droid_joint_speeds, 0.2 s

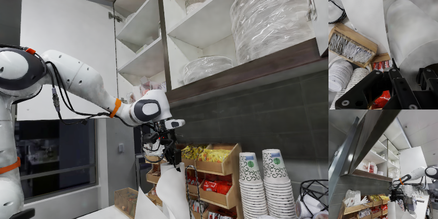R joints -1 -9 -10 -125 -4 128 11, 546 -113 301, 19 -5 -98, 35 94 1, 26. Camera 15 -633 447, 68 72 15, 73 -68 -9

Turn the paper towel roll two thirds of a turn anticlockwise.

[-0.07, 0.00, 0.14, 0.02, -0.18, -0.10, 0.84, 0.99]
